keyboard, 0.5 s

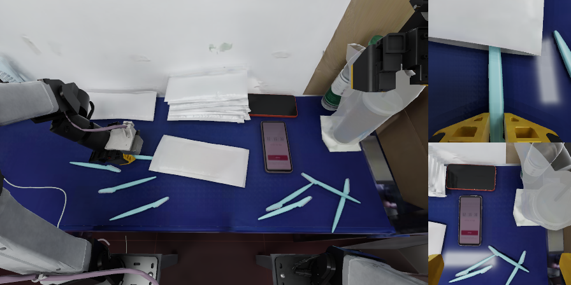R 271 242 230, -1 88 47, 100 0 1, 94. L -232 524 228, 49 87 -5, -10 0 -99, 10. Camera 541, -1 89 45, 100 1 0

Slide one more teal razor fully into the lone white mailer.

L> d34 w2 e5 x10
